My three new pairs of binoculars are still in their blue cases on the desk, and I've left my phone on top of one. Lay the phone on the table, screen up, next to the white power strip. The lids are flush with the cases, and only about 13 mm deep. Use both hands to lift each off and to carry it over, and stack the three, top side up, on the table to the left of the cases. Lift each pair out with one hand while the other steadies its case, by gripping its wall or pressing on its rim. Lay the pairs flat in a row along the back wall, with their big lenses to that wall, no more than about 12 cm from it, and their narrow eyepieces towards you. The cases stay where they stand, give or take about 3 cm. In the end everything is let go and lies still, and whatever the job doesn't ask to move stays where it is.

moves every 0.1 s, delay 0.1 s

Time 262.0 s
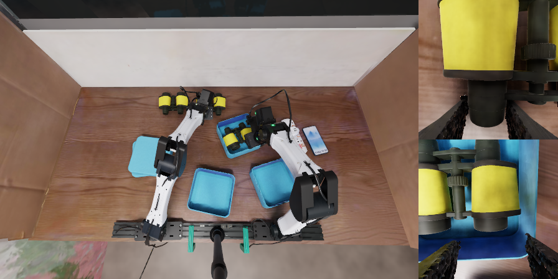C568 R551702334492595529594498533063 L491718377500587550600499501034

L497502500
L498502500
L499502499
L500502499
L499502499
L500502499
L500502499
L500502499
L500502499
L500502499
L500502499
L500502499
L500502499
L500502499
L500502499
L500502499499500501523
L500502499499500501523
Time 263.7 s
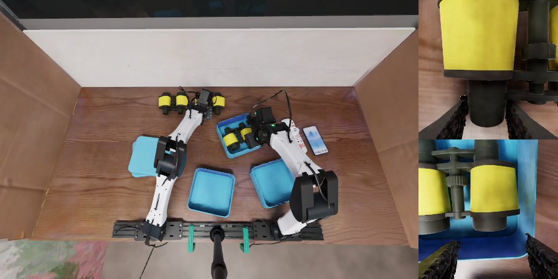C568 R551702334492595529594498533063 L490718377500587550600499502035

L500501499499500500520
L502498499
L503495500
L504495500
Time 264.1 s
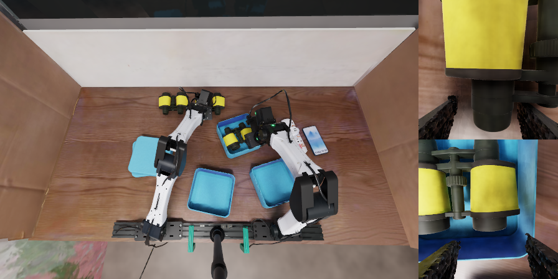C568 R551702334492595529594498533063 L489719377498587549600501503056

L504495500
L504492499
L504487498501501498500
L504476498503501498500
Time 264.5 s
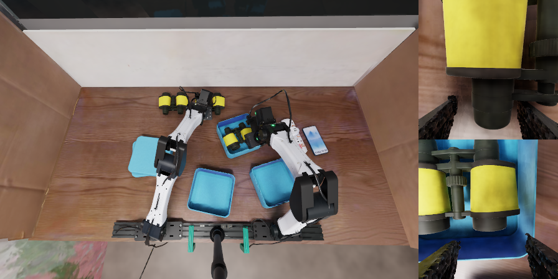C568 R551702334492595529594498533063 L489719377498587549600501503056

L504465496505501497500
L504452494507501497500
L504441492508502496500
L512449486509509495500
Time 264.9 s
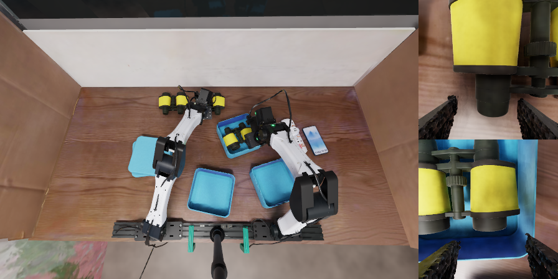C568 R551702334492595529594498533063 L489714376499586551600500503056

L520464478508516495500
L525480470506522496500
L528487466505525496500
L533487464507527497500
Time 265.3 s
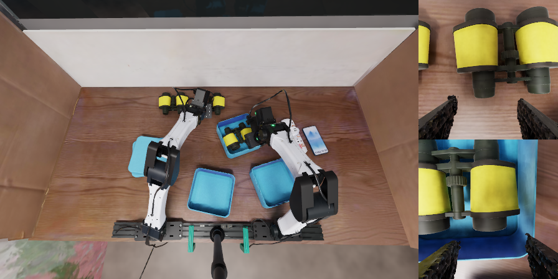C568 R551702334492595529594498533063 L491704372509580559600495492056

L535484464509528496500
L535484464510528497500
L533487464510527497500
L524491471507520498500
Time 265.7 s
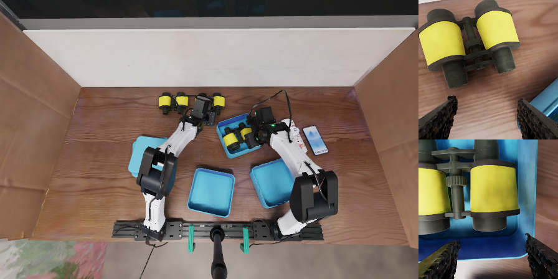C568 R551702334492595529594498533063 L499702364527573563594493468056

L522493472507518499500
L521493474508517498500
L521492474508516498500
L519492475507515498500
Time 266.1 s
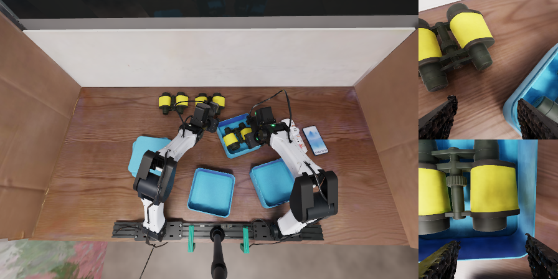C568 R551702334492595529594498533063 L504702359538567563588494453056

L517492477506513499500
L515492478506511499500
L513492482505509499500
L512492482504508499500
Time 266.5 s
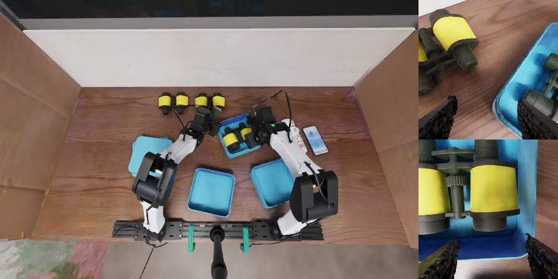C568 R551702334492595529594498533063 L507702355544564563583497445056

L512492483505508499500
L511491483504508498500
L511492483504508499500
L511491483504508498500
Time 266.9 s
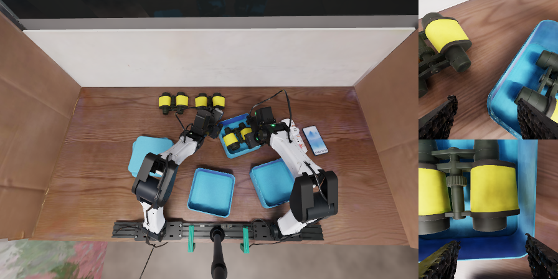C568 R551702334492595529594498533063 L508703354547561563581498441056

L510491484504506499500
L508491485503505499500
L507491487502505499500
L506490488502504499500
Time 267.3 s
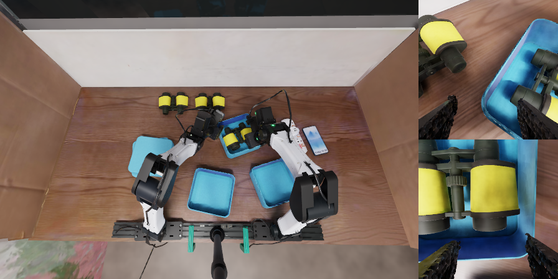C568 R551702334492595529594498533063 L509703353549560563579499439056

L506490488502504499500
L506490488502504499500
L506491491502503499500
L504495494
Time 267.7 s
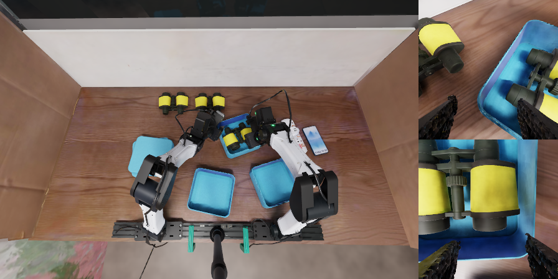C568 R551702334492595529594498533063 L510701351551559563578500437056

L501500497
L500502498
hold
hold
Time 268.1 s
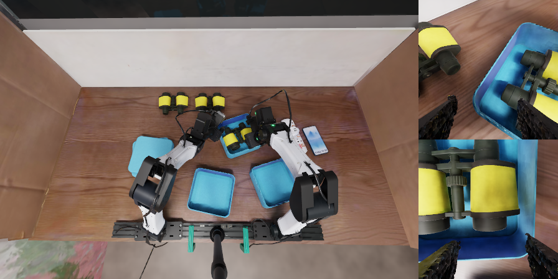C568 R551702334492595529594498533063 L511700349552558563577500436056

hold
hold
R500508501497499500500 L500503501499500500460
R499515501495499499500 L501506501498501500460
R500523501493499499500 L501510501498501501466
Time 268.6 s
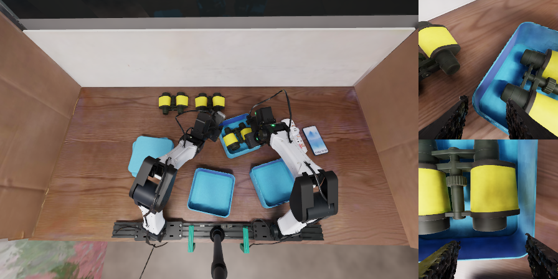C568 R551703334492595529594498533063 L511701349552558562577500436026

R500529501492499498500 L501513501497501501483
R500523501493499499500 L500514502497500501500
R500519503495499499500 L500517502497500501500
R500516504495499499500 L500519502496500502500
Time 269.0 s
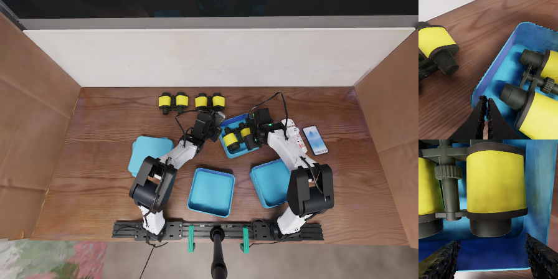C568 R551709333493597523594499533063 L511701349553558562577499436000

R500517504495499499500 L500521502496500502500
R499513505497499499500 L500520502496500502500
R499510507498499500500 L500521502496500502500
R499510508498499500500 L500522502496500502500
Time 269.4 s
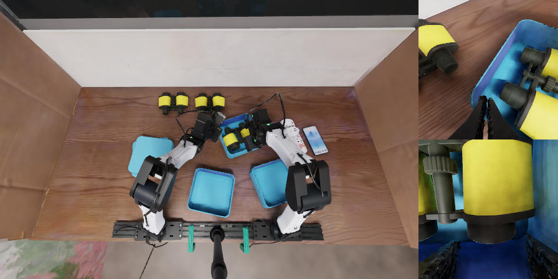C568 R551712332494598519594499533063 L511702349552559562577499436000

R498511509 L500522502495500502500
R498512509497499499500 L500522502495500502500
R498512509 L500521502496500502500
R498510508 L500519503496500502500
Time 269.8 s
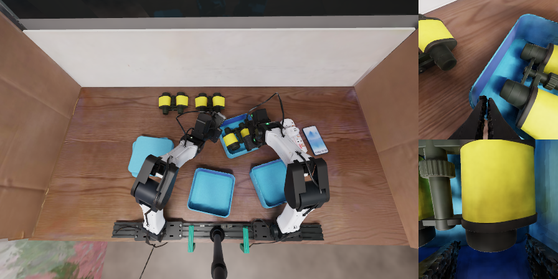C568 R551714334494598518594500533063 L511704349552560561577499436000

R498508506 L500517503497500502500
R499507506 L500516503497500501500
R499507506 L500515503497500501500
R499507506 L500515503497500501500
R499506506 L500515503497500501500
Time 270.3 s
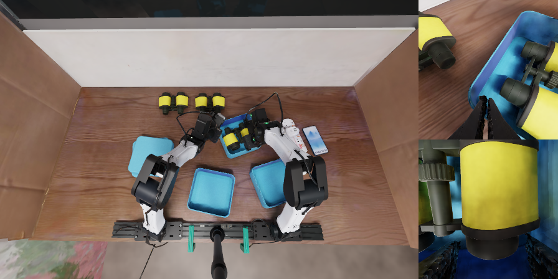C568 R551715334494598518594500533063 L511705349552561560576498435000

R500505503 L500511503
R500502501 L499510502
L498510500498499502500
L497509499498499502500
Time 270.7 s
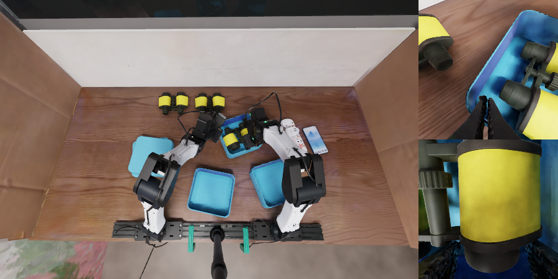C568 R551716335494598517594500534063 L512706350553561559576498435000

L497508499
L497508498
L497508498
L497508498
R500500500500500500460 L498508498
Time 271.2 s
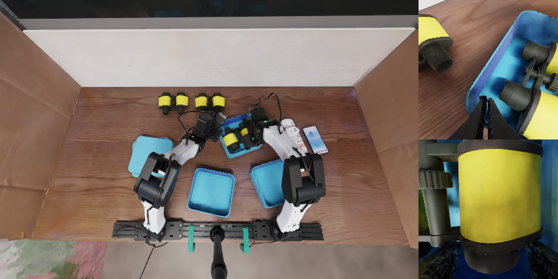C568 R551716335494598517594500534063 L512706350553561559576498435000

R500500500500500500460 L498507498
R500500500500500501460 L497507498
R500500501500500500460 L497507498
R500500501500500500460 L497507498
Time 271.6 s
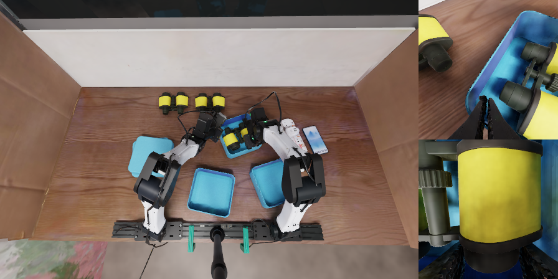C568 R551716335494598516594500534048 L512706350553561559576498435000

R501497501501500500490 L498507498
R501493501502500501490 L498507498
R501486501503500501490 L497507498
R500480501505500501490 L497507498
R500469501505500501490 L497507498
R500459501505500501490 L497507498
R500448506507500502490 L497507498
R499441511509500502490 L498507498
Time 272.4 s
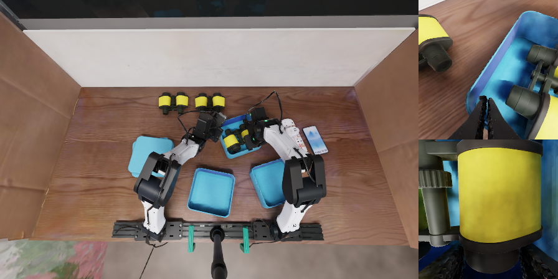C568 R551714332495599512594501534048 L512706350553561559576498434000

R497441513511500502490 L498507498
R497443513511500502490 L497507498
R498453510510501502490 L497507498
R499461509509501502490 L497507498
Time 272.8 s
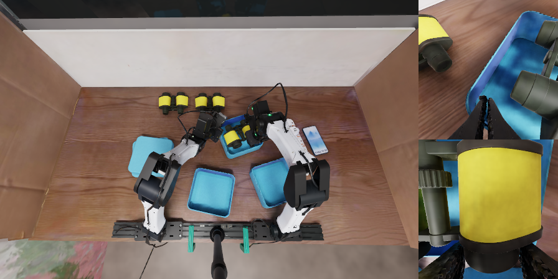C568 R551703334495599513594500534048 L512706350553561559575498434000

R500466507508501502490 L499498501500499500500
R500468506508501502490 L500489503502499499500
R499470507509501502490 L500489503
R499471507509500502490 L499483501
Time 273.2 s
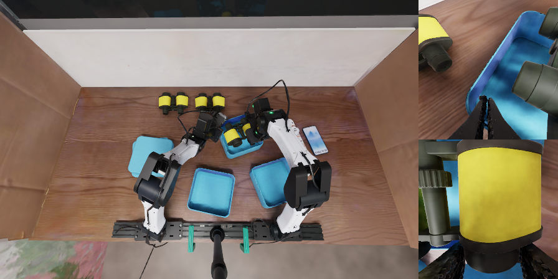C568 R551700334495599513594500535048 L512706350553561559575498434000

R499471506508501502490 L498478500
R499471506508501502490 L497474499
R499471507509501502490 L497470499504499499500
R500472507509501502490 L497468499505500498500
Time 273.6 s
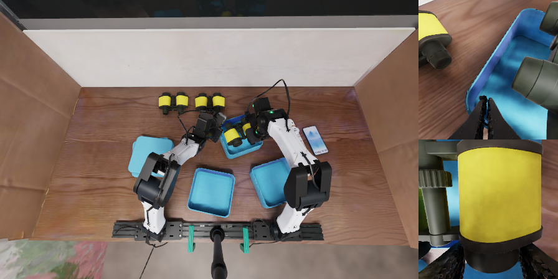C568 R551699334495599513594500535048 L512706349552563557576497435000

R500472506509501502490 L498466500505500498500
R499475506508501502490 L499464500506500498500
R499483505505500501490 L499461501507500497500
R499492503 L499459503508500496500
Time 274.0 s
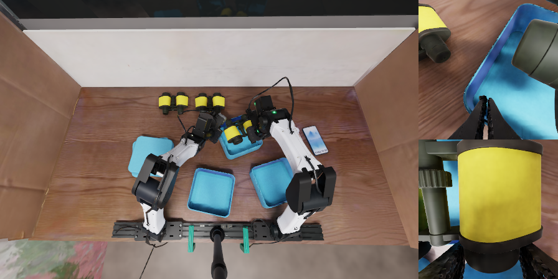C568 R550694335494598519594499535048 L511706348551565556576496435000

R500495501 L500460503508500496500
R500496501 L500460504508500496500
R500496501 L500462505508499496500
R500496501 L501461506509499496500
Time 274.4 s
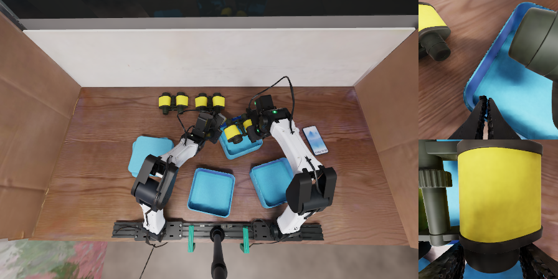C568 R550693335494598520594499535048 L511705347551566555576496435000

R499496500 L501461506509500496500
R499497500 L501461506509500496500
L501465505508500496500
L500475504506500497500
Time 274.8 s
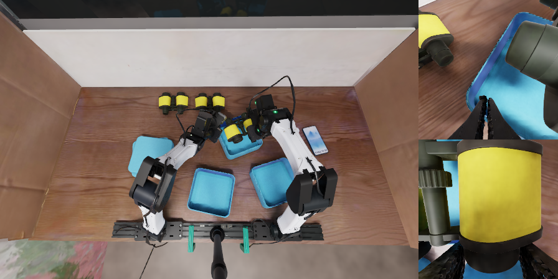C568 R550692336494598521594499535048 L511700347552563557576497435000

L500488503503500498500
L499497501
hold
hold
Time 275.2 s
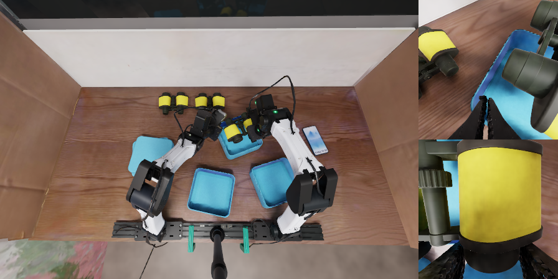C568 R550692336494598521594499535048 L511696348553560560576498435000

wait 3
L488499495500500501540
L475498490500501501540
R495500499499493499490 L468496482499503503540
R490500498499485499490 L469496476499506504519
R485501499498478498490 L476496469498511506509
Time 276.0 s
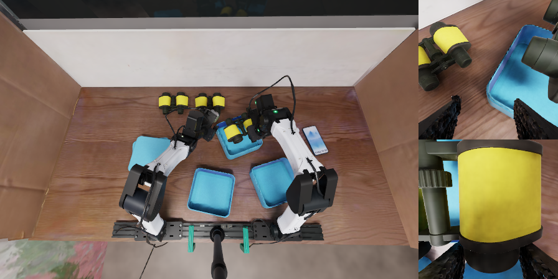C568 R550691335494598520593499536048 L502694346551560561577500436053

R481503498497473498490 L480497465497515507500
R478507498497471498490 L486496462497518509500
R478512497495471499490 L489494460497520509500
R478517495494471498490 L492493459498522509500
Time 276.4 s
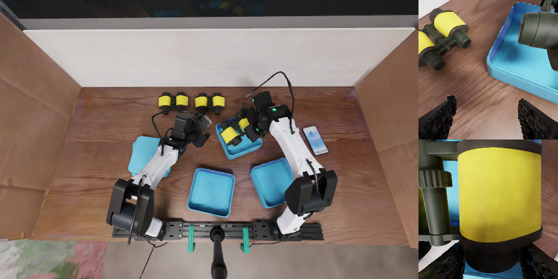C568 R546687335492598520583496556048 L493691336552567553569503428058

R478518496494470499490 L492493460498523508500
R478516496494470499490 L492493461499523508500
R477515496494470500490 L493491463500524507500
R477516496494470500490 L494488465501525505500
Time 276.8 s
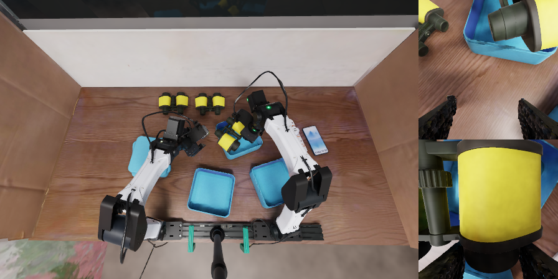C568 R540687334490598515565495576048 L488689322553576538553505415058

R477516496495472501490 L496486469501524504500
R482517496495478501490 L500485481503519502500
R482517495494478501490 L507486487504519500500
R482517495494478501490 L511490487502518500500
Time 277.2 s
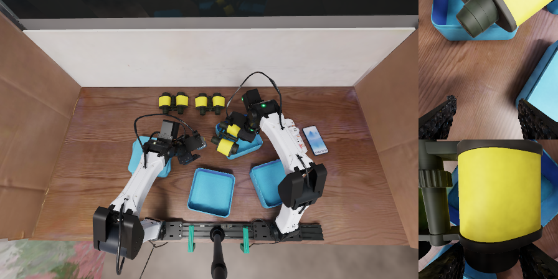C568 R535687334488599512545495589048 L484687311554580524535505406058

R482517495494480502490 L511493488500516500500
R482517494494479502490 L515495493500514499500
R482517494494480502490 L517498496499511498500
R482517495494480502490 L518502497498510498500
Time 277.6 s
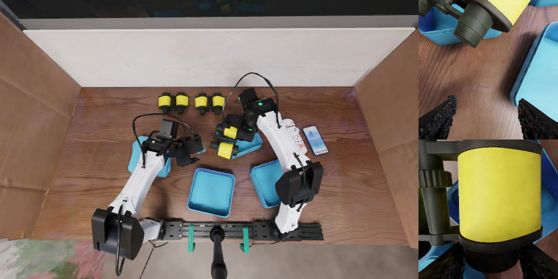C568 R531687333486599509528496596048 L485685308555581518523506403058

R482518494494481502490 L518505497496508499500
R483518494494481502490 L517506498496507499500
R485518494494485502490 L515504499496506498500
R486518494494486502490 L514504499496505498500
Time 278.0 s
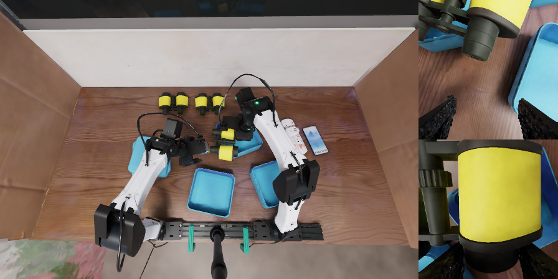C568 R528686333485599506512496599048 L487686307556582514517506402058

R486518494493487503490 L515504499496505498500
R487518494493489502490 L514503499496504498500
R489518495493492502490 L512502499497504498500
R490518494493495502490 L510501499497503498500
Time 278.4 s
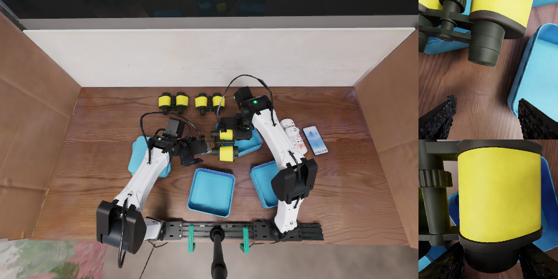C568 R526686333484599505503495600048 L489687308556582512515505401058

R491518495494496502490 L510501499497503498500
R492519495493497502490 L510501499497503498500
R492519493493497501490 L510501499497503498500
R493516495494498501490 L508501499497502499500
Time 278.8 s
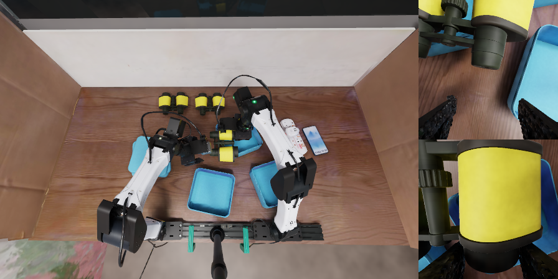C568 R525688333483598503501497600048 L490687308557582511514504401058

R495509496496498501490 L505501499
R498504497 L502500500
R500502499
hold
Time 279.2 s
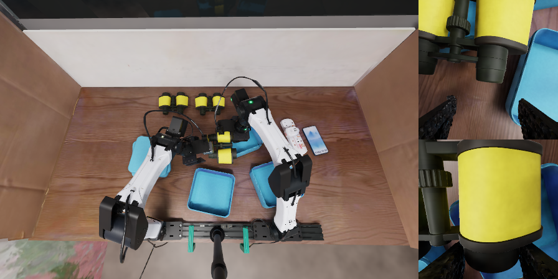C568 R524691332482598499498501600048 L491687307558581509513502401058

hold
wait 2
L505502500499503501500
L511503500498505502500
L514505501498506502500
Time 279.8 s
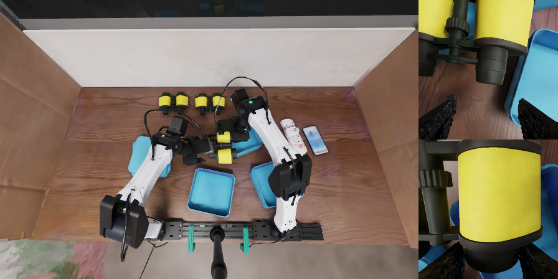C568 R523691331482598498498501600048 L492687307557582507511500401058

L512506501499505502500
L509506500500503502500
L507505500500503502500
L507505501
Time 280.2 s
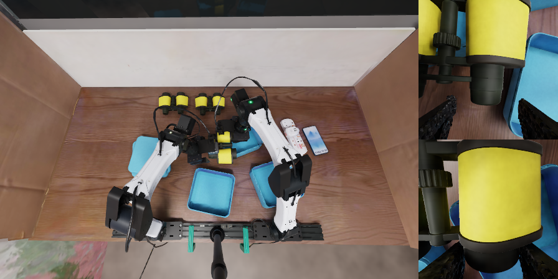C568 R523691331482598498498501600048 L497689307557582502506498400058

L506505502500502501500
L503504501
L503503502
L504503502500501501500
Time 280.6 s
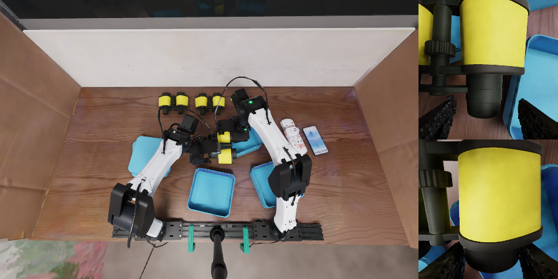C568 R523691331482598498498501600048 L498690307556583499503497400058

L503503502
L501502502
hold
hold
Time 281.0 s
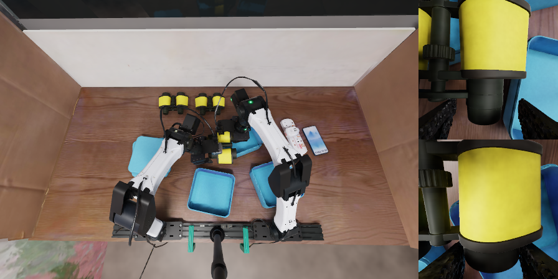C568 R523691331482598498498501600048 L499691307556583499503497400058

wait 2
L499501501501500501460
L499501501501500501460
L499501501501500501464
L499501500500500501468
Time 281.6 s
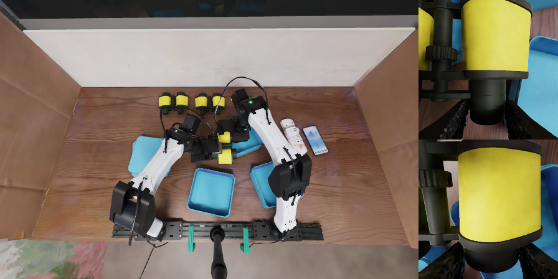C568 R523691331482598498498502600048 L500691307556583499503497400033

L499501500500500501468
L499501500501500501468
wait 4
R500500500500501500518
R500500500500501500518
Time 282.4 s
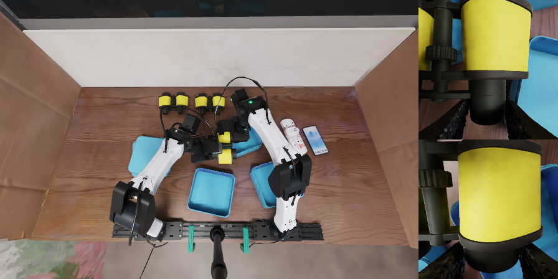C568 R523691331482598498498502600049 L500691307556583499502497400033

R501500499500500500516
L502498498
L504497497498501496490
L504497497498501496490
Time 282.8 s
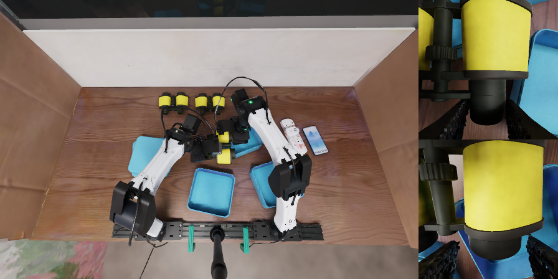C568 R523691331482598498498502600065 L498692308553585501503499400033

R505499499 L504497498498501496490
R510497499 L503498498499501497490
R518494500 L502499499
R527490501
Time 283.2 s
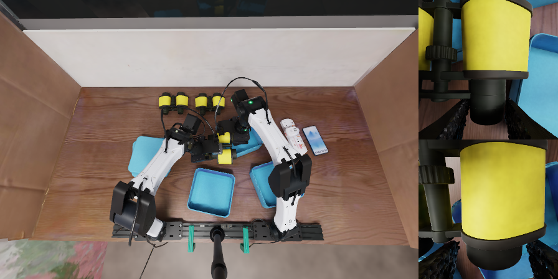C568 R525692331482598497499503600065 L499691307555584499502498400033

R534486501 L488501509499494502490
R536482500503498501500 L476502518499489504490
R525482499505500502500 L467502526498484506490
R514486498505502502500 L462501531499481507490
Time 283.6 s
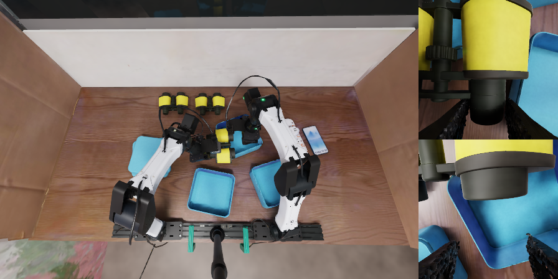C568 R535691331482598496501504600065 L497692309555584500506496400033

R506489496504503502500 L462498535501480508490
R503490498505505503500 L462494538503480508490
R504489499505507503500 L462493539503479507490
R505488499504508503500 L460494538503479507490
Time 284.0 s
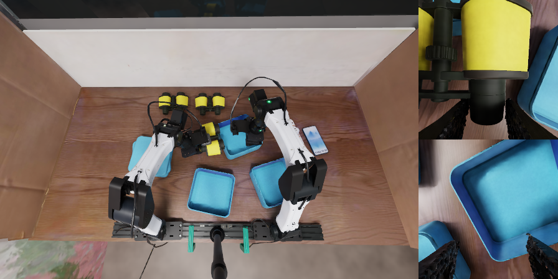C568 R538690329481598498504503600065 L486693317549587507524494403033

R505488499504509503500 L459495537503478507490
R505490499504509504500 L459495538503478507490
R505490498504509504500 L459494540504478507490
R505489498504509504500 L459493541505478507490
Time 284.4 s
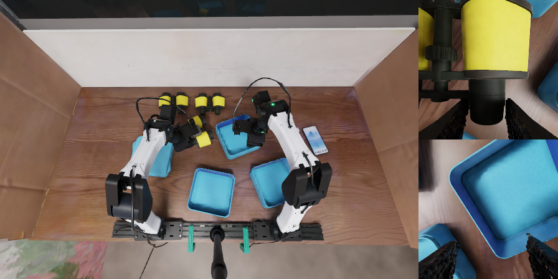C568 R540689329479598501512501599065 L475695325543589515543494410033

R505489499504509504500 L458493540506478506490
R505489499504509504500 L457493539506478506490
R505490499504509504500 L456492539506477506490
R505490498504509503500 L456492539506477506490
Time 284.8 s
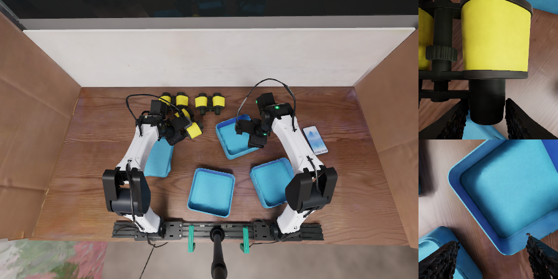C568 R541689328477597505520500598065 L465695334536590524560498420033

R505490498504509503500 L455492539506477505490
R505489499504509504500 L454492539506477505490
R505490499504509504500 L454491539507477504490
R505490499504509504500 L454491538507477504490
